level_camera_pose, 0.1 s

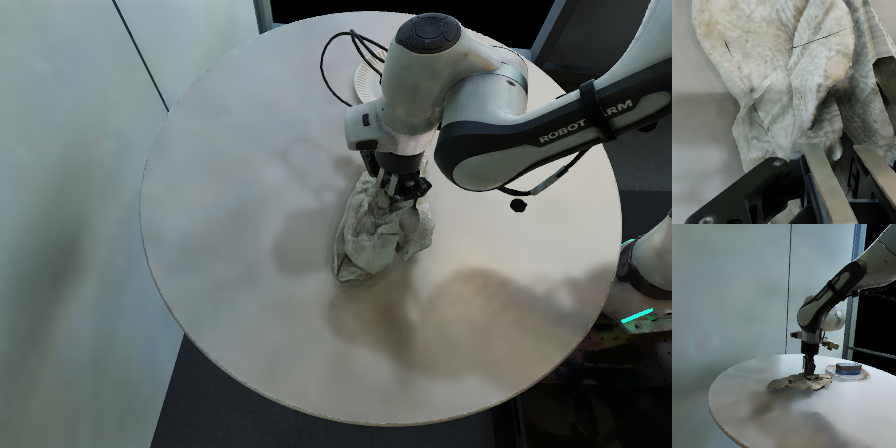R 94 683 410, -3 100 0, 75 2 -66, 19. Camera 717, 0 89 45, 100 0 0
R523671353497600500575502434019

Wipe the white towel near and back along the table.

R543670354495600500575504434000
